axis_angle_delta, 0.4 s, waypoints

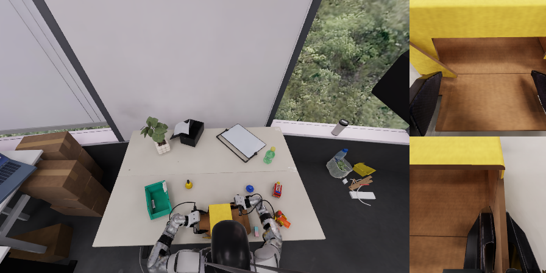R 284 -40 22, -7 92 -39, 100 9 2, 2. L 200 81 26, 9 -88 -47, -99 -11 1, 84. Camera -57 70 1039, 65 3 -76, 3 -100 -1

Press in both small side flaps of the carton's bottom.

right position: -0.1 0.0 -0.4; rotation: -0.56 0.72 -0.40 1.1; gripper: 0.0
left position: -3.2 3.2 0.4; rotation: -0.23 0.12 -0.96 0.6
